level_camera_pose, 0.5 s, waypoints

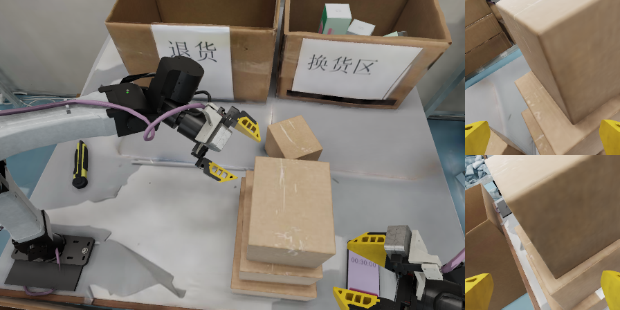R 164 462 68, -84 36 40, 51 28 81, 81. L 7 463 272, 83 34 -45, -54 29 -79, 81. Camera 739, -3 86 51, 100 3 0
R541615267416536540551528581081 L502616318583534455446529421081

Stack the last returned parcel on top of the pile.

R556631291410543512514500599081 L496637333583545467467491406082
